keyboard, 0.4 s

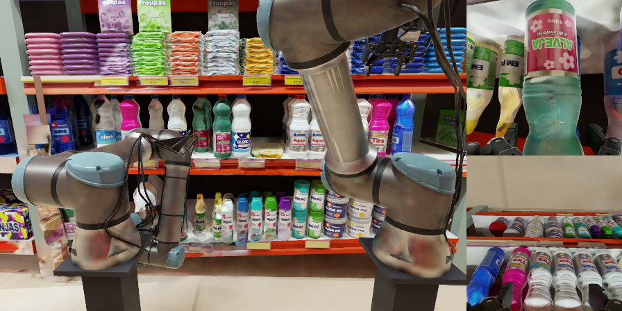R 476 -39 933, 4 88 48, -100 2 5, 87. L -269 517 1167, 30 18 94, -95 5 30, 81. Camera 279, 0 23 97, 100 0 0

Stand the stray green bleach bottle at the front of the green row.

L> d2 w6
